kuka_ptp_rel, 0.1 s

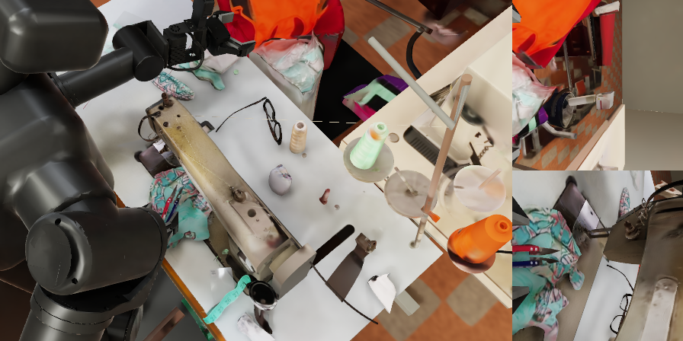R joints 54 -19 30 -107 13 -11 -9, 113 -23 64, 75 47 -47, 53 -85 0, 60. L joints 0 9 -4 -89 9 12 -5, 569 225 150, 95 -16 -26, -16 -99 3, 107. Camera 48 -454 1085, 27 33 -90, 78 -63 0

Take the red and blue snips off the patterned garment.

R: PTP_REL {A1 -0.86, A2 0.28, A3 0.12, A4 0.86, A5 -0.30, A6 -0.11, A7 0.44}
R: GRIP(46.0)
